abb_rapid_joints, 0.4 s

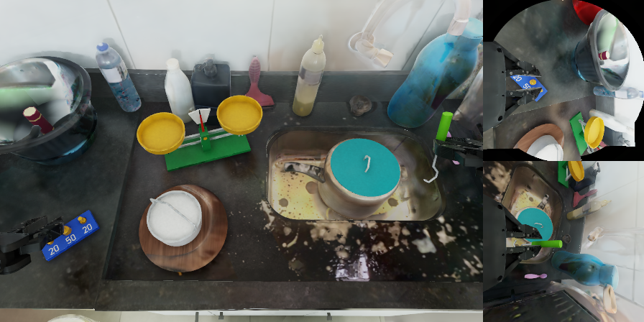R joints 1 -95 -2 -131 -113 32 -33, 486 -288 155, 71 16 -69, 24 -97 2, 18. L joints 51 56 66 -118 62 63 -17, 345 571 74, 64 -3 -77, -4 -100 0, 32. Camera 140 162 691, 50 -1 -87, -1 -100 0
T_ROB_R: MoveAbsJ [0.8,-94.7,-1.8,-130.8,-113.5,31.7,-33.5], vmax, fine, tool0;
T_ROB_R: g_MoveTo 17.8;
T_ROB_L: MoveAbsJ [51.2,55.5,66.4,-118.1,62.0,63.1,-17.0], vmax, fine, tool0;
T_ROB_L: g_MoveTo 32.0;

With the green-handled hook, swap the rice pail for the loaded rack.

T_ROB_R: MoveAbsJ [6.5,-113.9,-8.7,-129.5,-100.7,45.3,-8.9], vmax, fine, tool0;
T_ROB_R: g_MoveTo 0.0;
T_ROB_L: g_MoveTo 32.5;
